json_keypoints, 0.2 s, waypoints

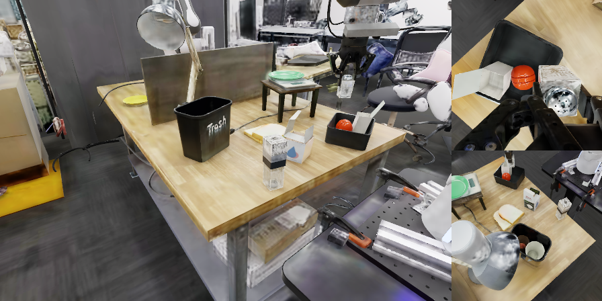R 433 -255 222, -1 0 -100, 68 73 -1, 40. Camera -19 564 447, 71 -50 -49, -59 -81 -2
{"arm": {"points": [434.5, -254.3, 342.2, 412.8, -276.6, 222.5, 453.5, -232.8, 221.9]}}

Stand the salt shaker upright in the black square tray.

{"arm": {"points": [398.3, -273.4, 323.6, 390.4, -281.1, 203.7, 404.9, -267.4, 203.5]}}
